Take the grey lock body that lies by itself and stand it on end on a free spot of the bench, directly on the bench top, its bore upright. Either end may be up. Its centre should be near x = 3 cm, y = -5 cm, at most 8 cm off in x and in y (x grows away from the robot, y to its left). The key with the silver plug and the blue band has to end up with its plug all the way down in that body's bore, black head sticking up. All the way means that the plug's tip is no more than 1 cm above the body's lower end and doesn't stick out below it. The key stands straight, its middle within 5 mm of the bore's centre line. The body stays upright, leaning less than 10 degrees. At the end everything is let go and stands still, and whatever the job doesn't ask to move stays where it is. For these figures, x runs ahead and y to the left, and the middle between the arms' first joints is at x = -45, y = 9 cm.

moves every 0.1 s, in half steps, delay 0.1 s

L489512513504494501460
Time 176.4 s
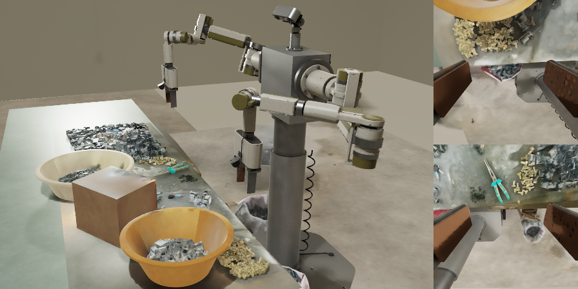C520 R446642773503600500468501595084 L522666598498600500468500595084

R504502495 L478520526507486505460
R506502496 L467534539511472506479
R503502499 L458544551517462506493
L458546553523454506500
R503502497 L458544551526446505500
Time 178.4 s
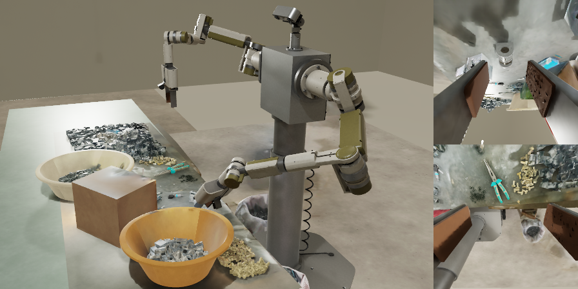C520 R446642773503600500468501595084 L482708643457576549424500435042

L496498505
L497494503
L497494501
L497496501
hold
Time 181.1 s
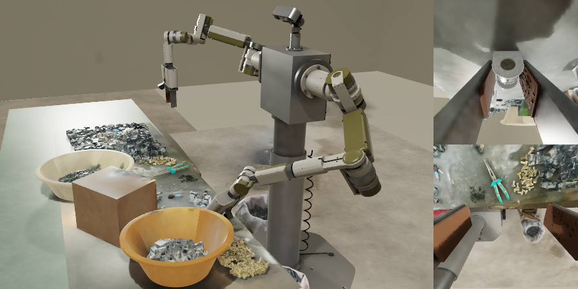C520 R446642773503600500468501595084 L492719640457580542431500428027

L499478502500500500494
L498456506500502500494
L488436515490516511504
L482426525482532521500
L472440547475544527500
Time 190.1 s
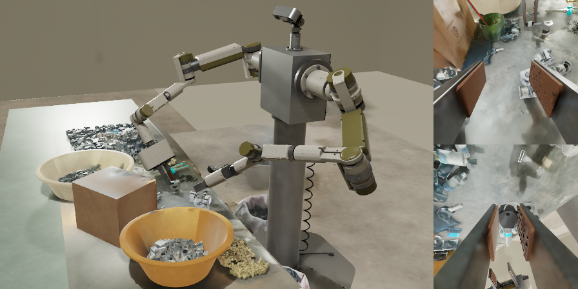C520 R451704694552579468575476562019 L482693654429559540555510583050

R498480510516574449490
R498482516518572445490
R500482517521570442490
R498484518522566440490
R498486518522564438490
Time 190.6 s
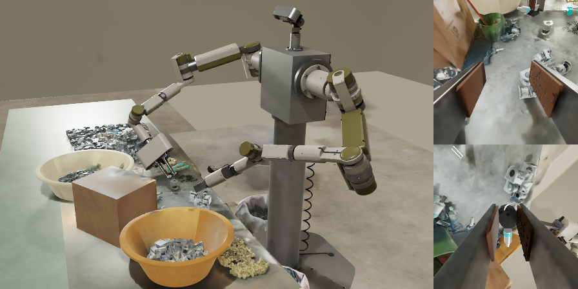C520 R451699696557557441569428497019 L482693654429559540555510583050

R500488519521562435490
R501490522522560433490
R500492523523558432490
R499494525521554429490
R501496526520552426490
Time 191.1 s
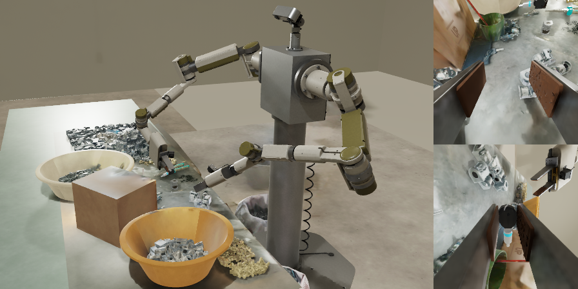C520 R451696701547536420495410456019 L482693654429559540555510583050

R501498526518552426490
R501498528516550425490
R502498530515548423490
R501500532513546422490
R502502535511542423490
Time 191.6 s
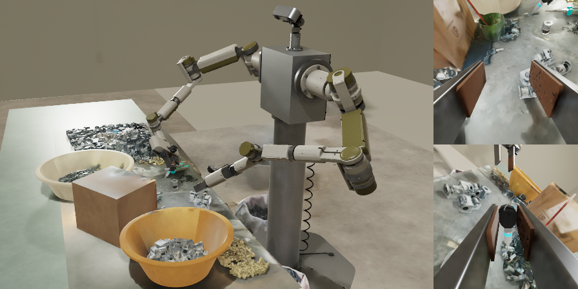C520 R451695708526522406419452467019 L482693654429559540555510583050

R502504535510542425490
R502510530507532441490
R504512529503522456490
R502516518502512477490
R501520509
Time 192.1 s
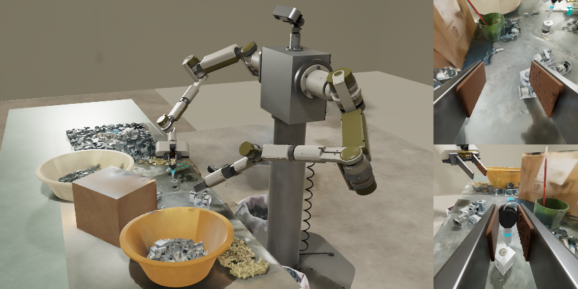C520 R451697715510518402401498490019 L482693654429559540555510583050

R501514503
R500504500
hold
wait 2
R503506499
R505514498
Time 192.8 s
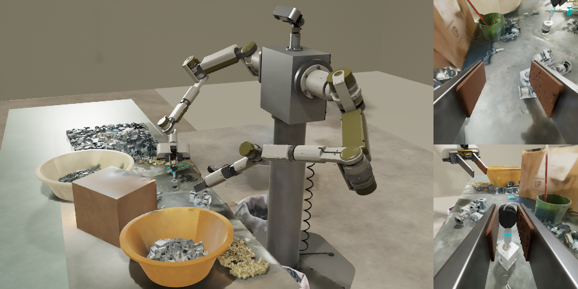C520 R452699715510518402401499490019 L482693654429559540555510583050

R503518497
R501518498
R500516500
R500516500
R500508500
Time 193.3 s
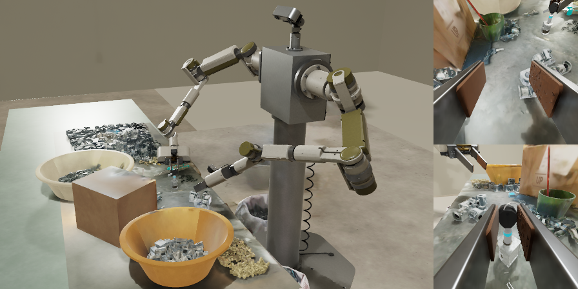C520 R452703715510518402401499490020 L482693654429559540555510583050

hold
hold
hold
R500512500
R500524500
R502526501
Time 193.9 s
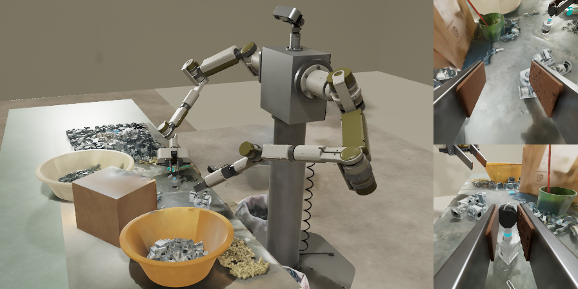C520 R452706715510518402401499490020 L482693654429559540555510583050

R502524501
R500512500
hold
hold
hold
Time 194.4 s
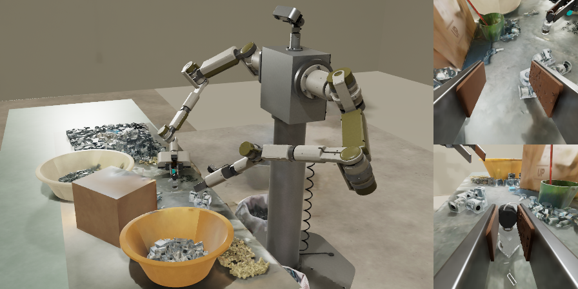C520 R452709715510518402401499490020 L482693654429559540555510583050

R500500500500500500526
R501500498500500500526
R501500498500500500510
hold
hold
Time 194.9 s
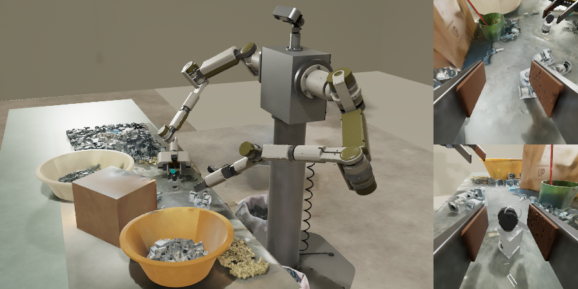C520 R453709715510518402401499490045 L482693654429559540555510583050

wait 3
R498494512
R497488525
R495480538
R494470547
R492464550
R492462552
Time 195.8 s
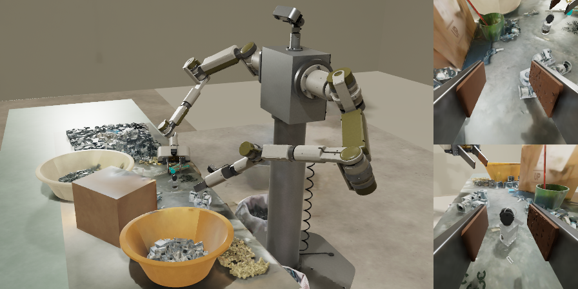C520 R451703725510518402401499490045 L482693654429559540555510583050

R494470540
R495478526
R498490512
hold
hold
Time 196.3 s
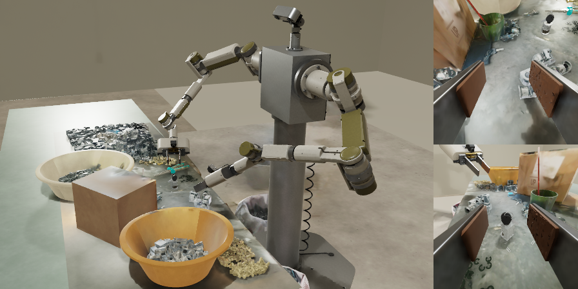C520 R451698731510518402401499490045 L482693654429559540555510583050

hold
hold
hold
hold
hold
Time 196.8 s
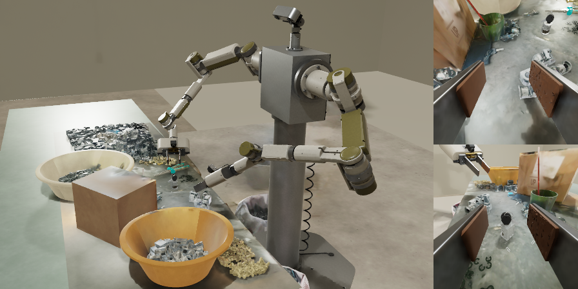C520 R451698731510518402401499490045 L482693654429559540555510583050

hold
hold
hold
hold
hold
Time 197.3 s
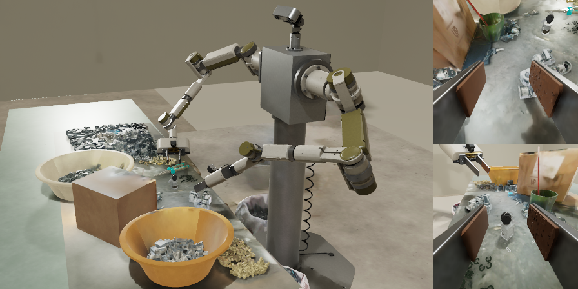C520 R451698731510518402401499490045 L482693654429559540555510583050

hold
hold
hold
hold
hold
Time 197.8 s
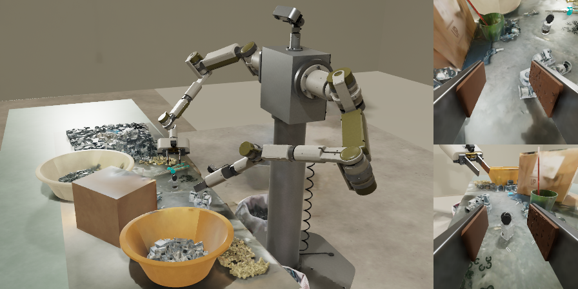C520 R451698731510518402401499490045 L482693654429559540555510583050

done
